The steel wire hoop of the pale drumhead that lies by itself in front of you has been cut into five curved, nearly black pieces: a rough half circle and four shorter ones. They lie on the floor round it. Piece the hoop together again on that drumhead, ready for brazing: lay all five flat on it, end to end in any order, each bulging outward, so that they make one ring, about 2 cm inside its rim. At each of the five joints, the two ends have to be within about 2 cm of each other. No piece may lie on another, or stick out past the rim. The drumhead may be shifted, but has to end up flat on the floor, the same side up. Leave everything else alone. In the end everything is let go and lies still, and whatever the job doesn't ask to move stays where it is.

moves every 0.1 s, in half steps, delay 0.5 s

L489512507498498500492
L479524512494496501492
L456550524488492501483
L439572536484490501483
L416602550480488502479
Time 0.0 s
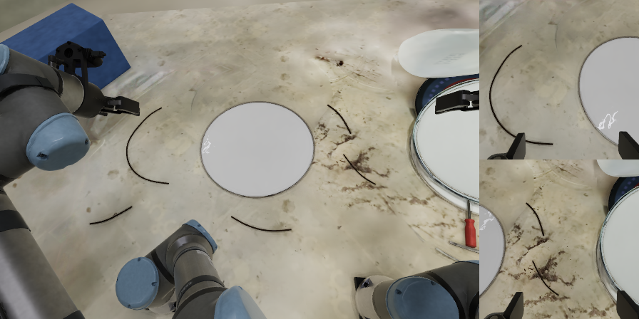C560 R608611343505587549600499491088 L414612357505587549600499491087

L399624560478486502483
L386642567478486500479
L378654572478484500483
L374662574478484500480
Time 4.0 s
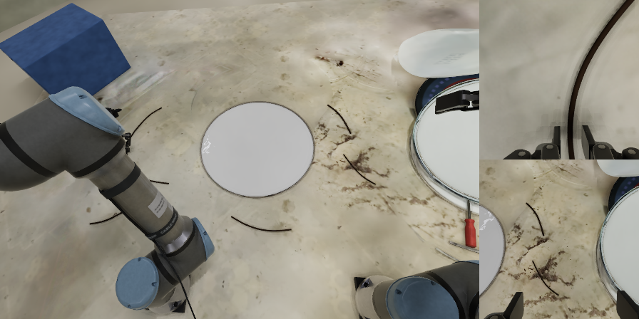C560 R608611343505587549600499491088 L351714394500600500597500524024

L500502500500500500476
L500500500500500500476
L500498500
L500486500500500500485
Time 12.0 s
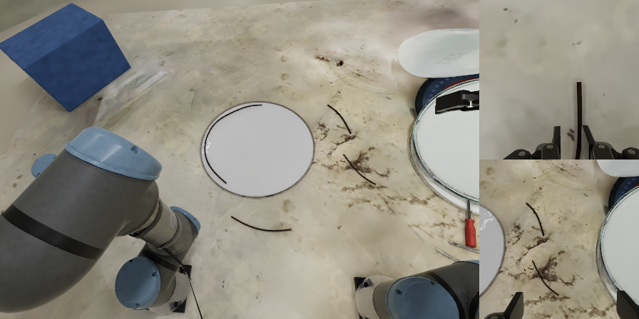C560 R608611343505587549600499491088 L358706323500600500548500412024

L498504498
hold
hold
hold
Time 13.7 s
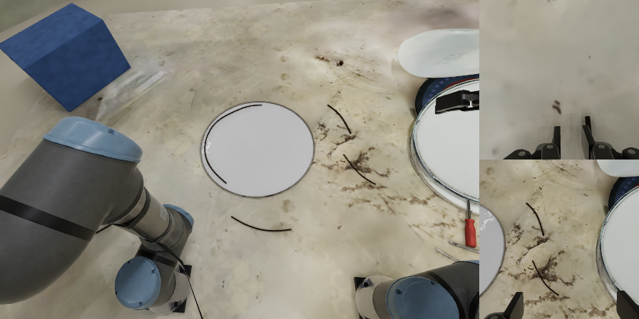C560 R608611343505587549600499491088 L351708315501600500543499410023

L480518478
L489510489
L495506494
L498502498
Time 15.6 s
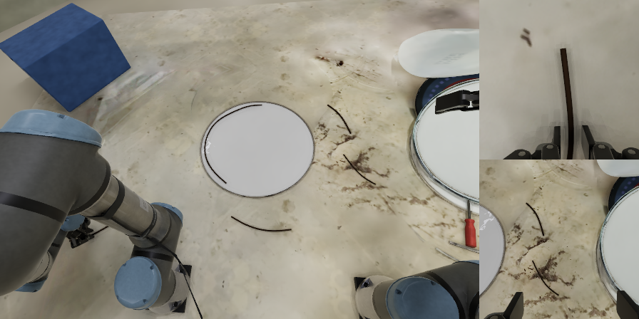C560 R608611343505587549600499491088 L339715303500600500543500410023

L500498500500498500476
hold
L500484500500500500485
L500472500500500500494
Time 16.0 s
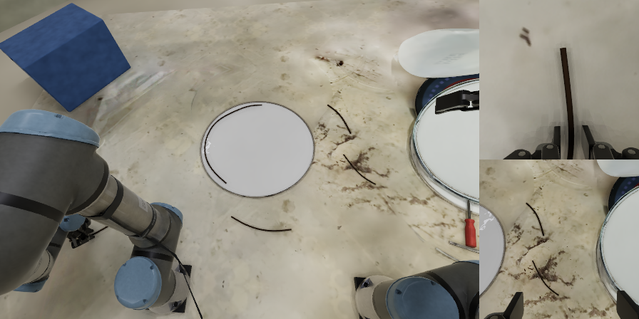C560 R608611343505587549600499491088 L339715303500600500543500410023

L498458500500500500494
L498448500500500502494
L498454500
L498460500
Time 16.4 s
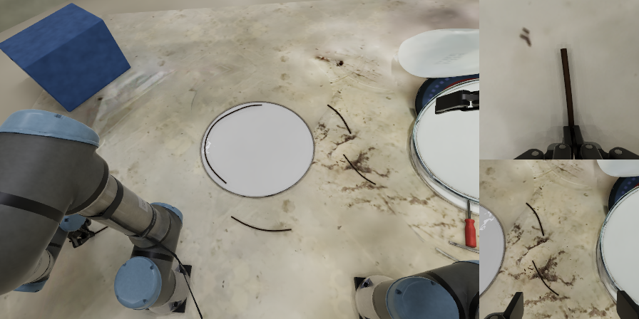C560 R608611343505587549600499491088 L340715302500600500544499410006

L498472500
L498482500
L498490500
L498494500
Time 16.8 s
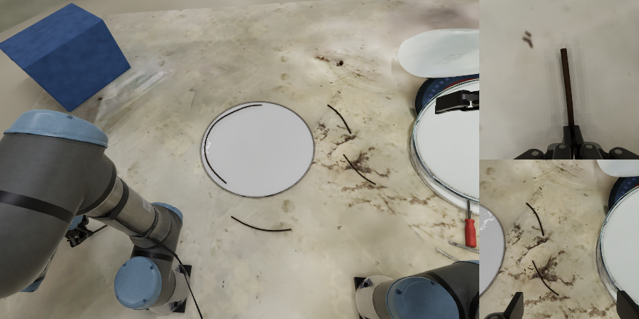C560 R608611343505587549600499491088 L340711302500600500544499410006

L498496500
hold
hold
hold
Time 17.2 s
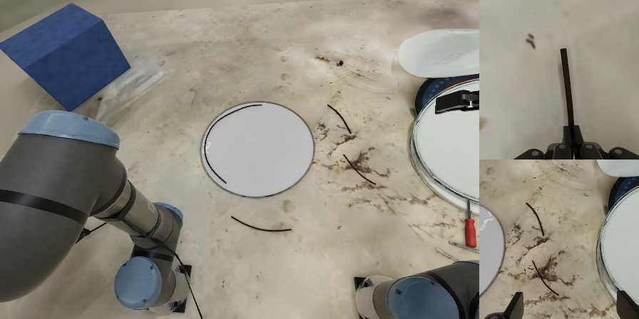C560 R608611343505587549600499491088 L340708302500600500544500410006

hold
hold
L513492509500502498494
L526484518500504498494
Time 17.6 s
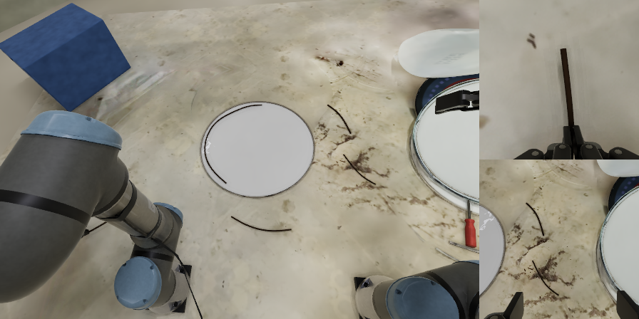C560 R608611343505587549600499491088 L339707303500600500544500410006

L560476539500510498494
L588472558500516500494
L628470578500520500494
L659472592500522500494
L682474599500524500494
L698478602500524500494
L706482597500524500494
L712484593500524500494
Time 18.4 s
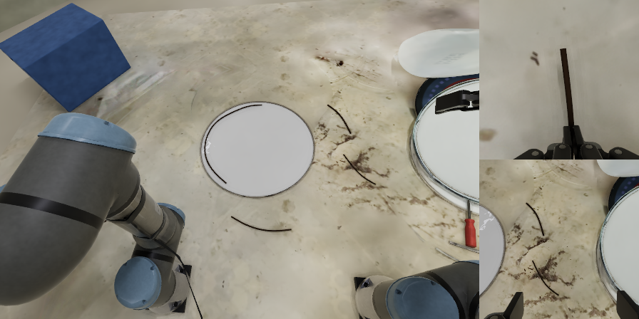C560 R608611343505587549600499491088 L347704308500600500540500408006

L717488584500524500494
L718490580500524500494
L722492572500524498494
L723494565500524498494
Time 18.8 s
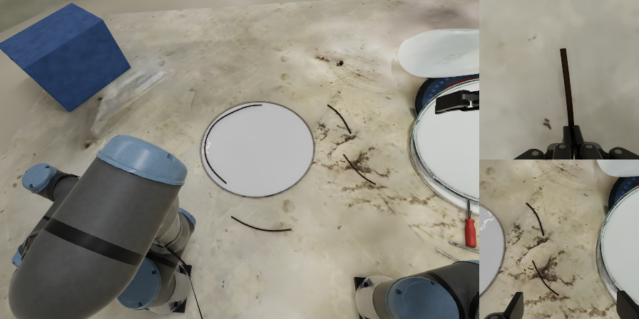C560 R608611343505587549600499491088 L368701320500600500530500405006

L726498557500524498494
L726498551500526500494
L729502543500526500494
L730506537500526500494
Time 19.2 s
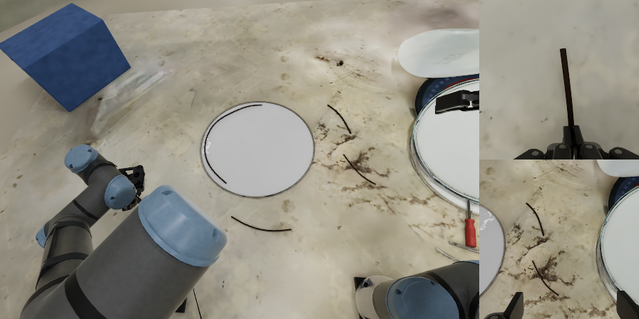C560 R608611343505587549600499491088 L394699331500600500521500402006

L732510531500524500494
L733514524500524500494
L735522516500524500494
L736528510500524500494
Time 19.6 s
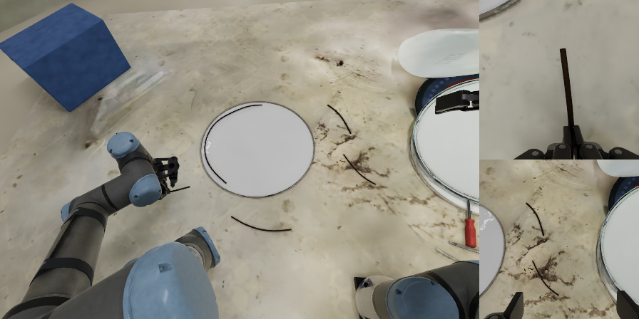C560 R608611343505587549600499491088 L420699338500600500510500401006

L723538501500524500494
L711546496500522500494
L674556494500518500494
L644562491500516500494
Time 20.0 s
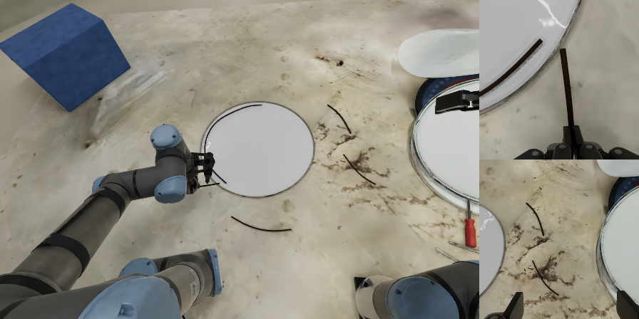C560 R608611343505587549600499491088 L448700342500600500500500400006

L600560493500510500494
L566554494500506500494
L538540496
L520526498
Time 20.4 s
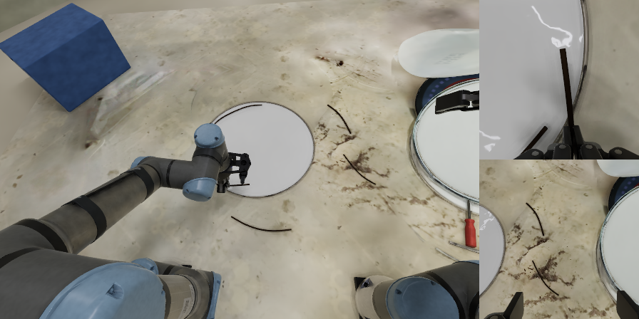C560 R608611343505587549600499491088 L474704343500600500490500400006

L510516499
L506508497
L502504498
hold
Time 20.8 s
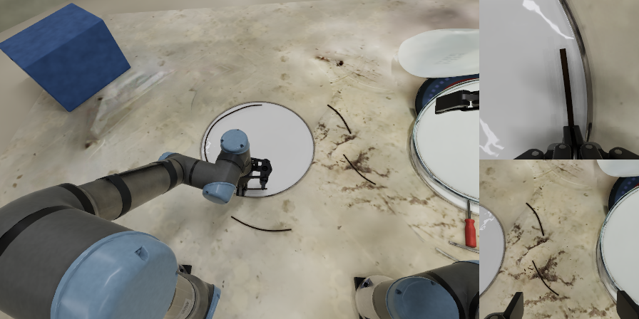C560 R608611343505587549600499491088 L485711342500600500486500401006

hold
hold
hold
hold
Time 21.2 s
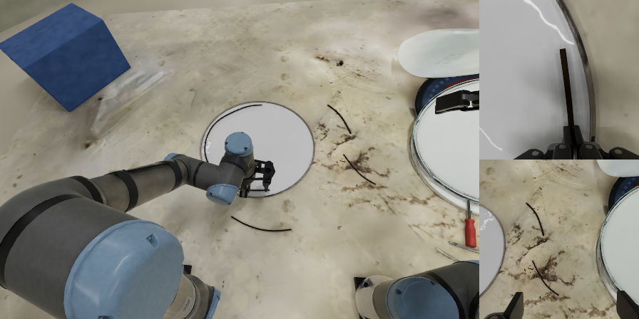C560 R608611343505587549600499491088 L487713342500600500486500401006

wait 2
L500498500500500500518
L500498502500500500518
L502484496500502500518
L503470490500502500518
L512456461500504500512
L520446434500506500500
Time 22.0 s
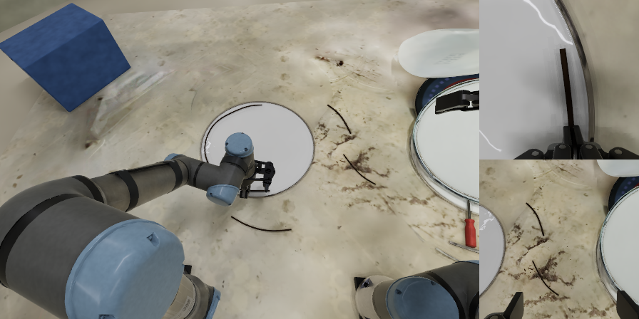C560 R608611343505587549600499491088 L487713342500600500486500401006

L530450391500508500500
L537458356500510500500
L541478339500510500500
L543496333500512500500
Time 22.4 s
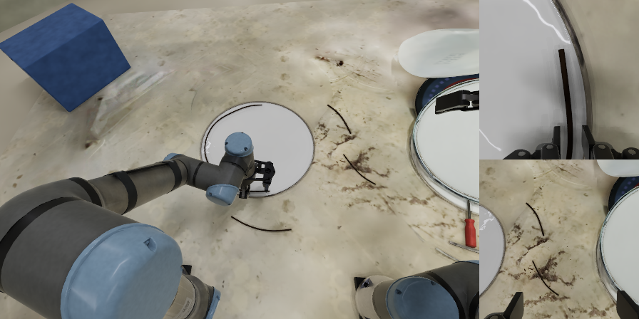C560 R608611343505587549600499491088 L487711341500600500485500401024

L536516352500510500500
L530530373500510500500
L521538408500508500500
L516540438
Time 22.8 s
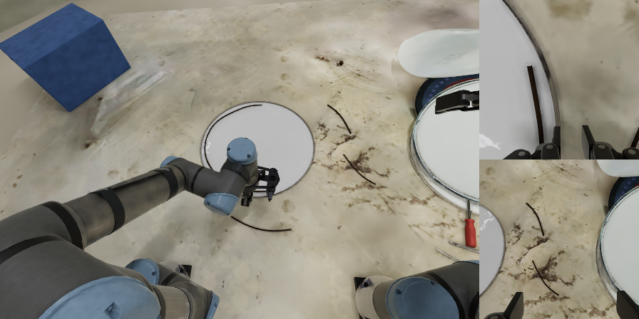C560 R608611343505587549600499491088 L490705328500600500482500402024

L509530463
L506522479
L503512490
L501508494
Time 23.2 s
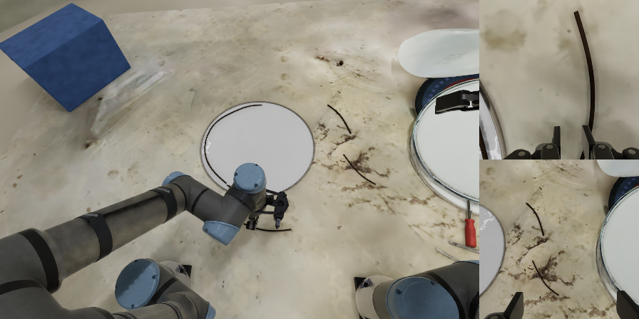C560 R608611343505587549600499491088 L495707311500600500478500402024

L502504498
hold
hold
hold
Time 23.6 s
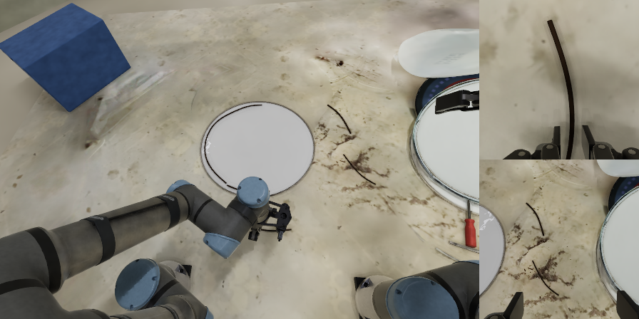C560 R608611343505587549600499491088 L496710306500600500476500403024

hold
hold
hold
L502510500
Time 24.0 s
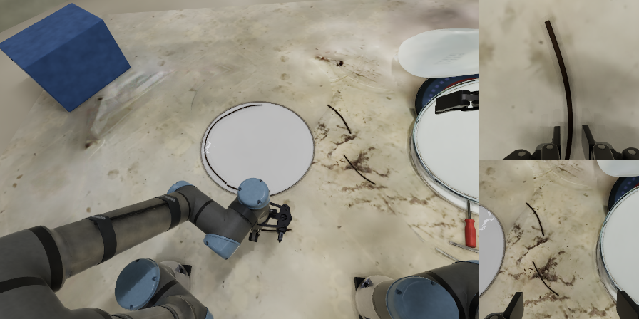C560 R608611343505587549600499491088 L496711306500600500476500403024

L504520498
L506526497
L504528498
L502524498
L502518498
L500512498
L500506498
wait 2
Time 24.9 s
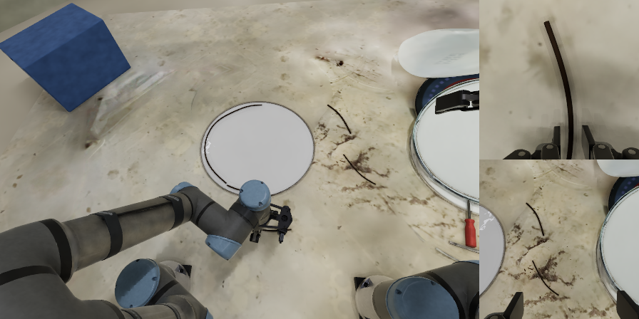C560 R608611343505587549600499491088 L497714306500600500476500403024

L500502500500500500476
L500502500500500500476
L500500500500500500476
L500498500
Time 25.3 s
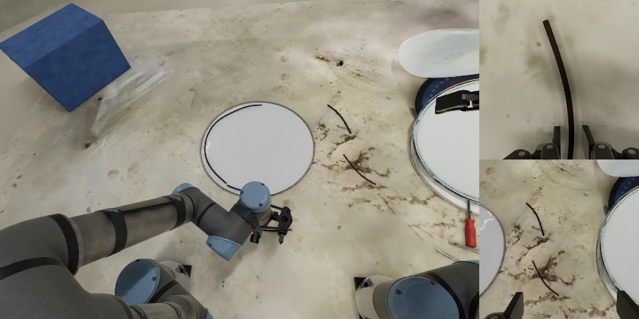C560 R608611343505587549600499491088 L497715306500600500476500403024

L500486500500500500486
L500474500500500500494
L500460500500500500494
L500448502502500500494
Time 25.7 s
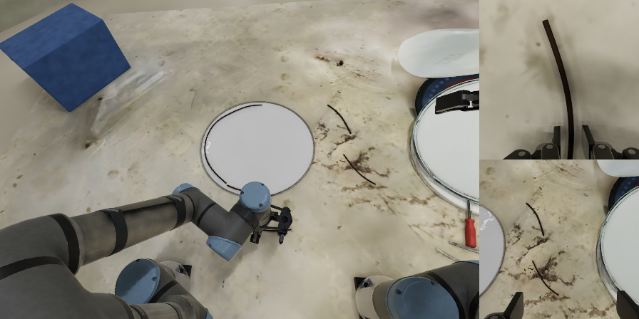C560 R608611343505587549600499491088 L497715306500600500476500403015

L500454502
L500460502
L500472502
L500482502
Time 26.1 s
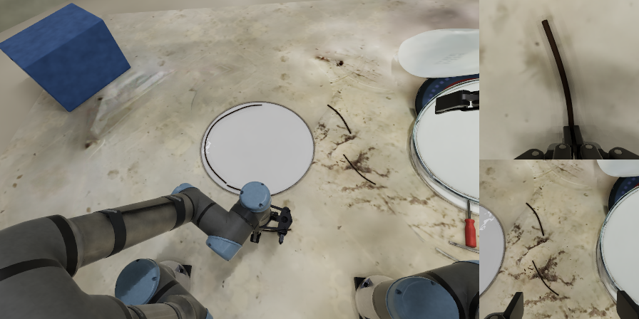C560 R608611343505587549600499491088 L497714305500600499476499403006

L502490502
L502494502
L502496502
hold
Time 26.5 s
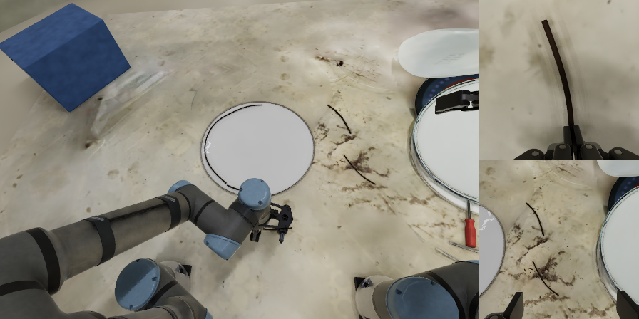C560 R608611343505587549600499491088 L496709305500600500476500403006

hold
hold
hold
hold
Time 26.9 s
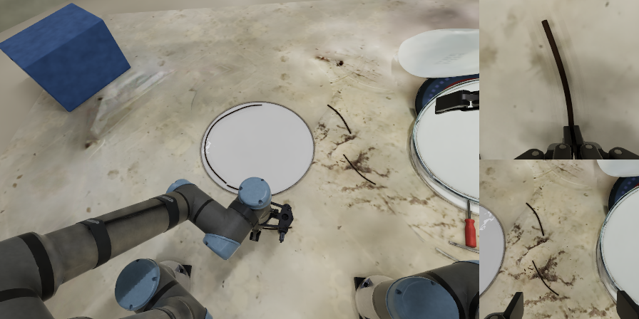C560 R608611343505587549600499491088 L497708305500600500476500403006

L507492511498494500494
L514484521498488500494
L533476547498466500494
L551472570500448500494
L574470604500432500494
L592472628500422500494
L606478649500416500494
L616484662500412500494
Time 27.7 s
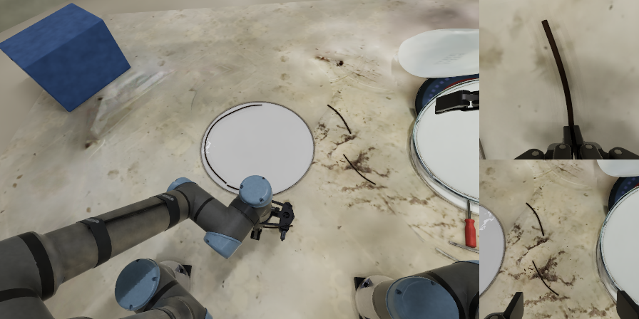C560 R608611343505587549600499491088 L498706307500600500479500402006

L620498670500412500494
L623508671500412500494
L614526662500416500494
L607540651500420500494
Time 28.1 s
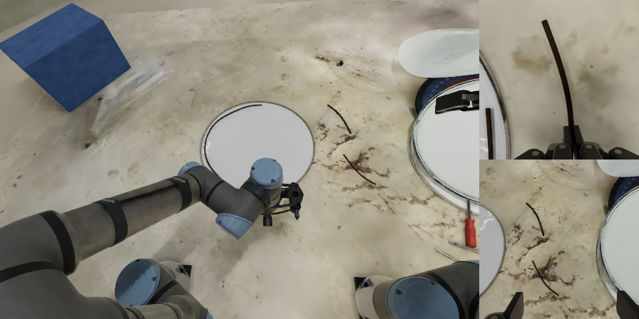C560 R608611343505587549600499491088 L507702320500600500508500400006

L584554621500434500494
L567566594500446500494
L544564564498462500494
L528556540500476500494
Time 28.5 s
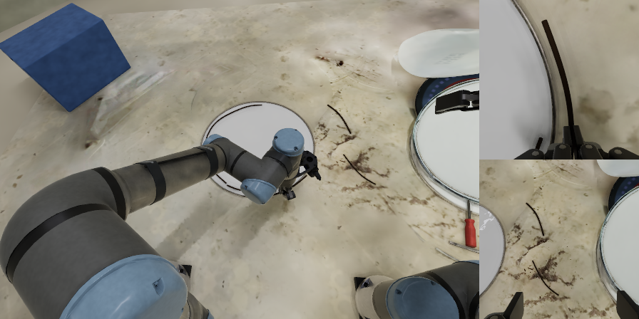C560 R608611343505587549600499491088 L522702340500600500543500410006

L514542523500486500494
L507528511500492500494
L503516506
L500510502
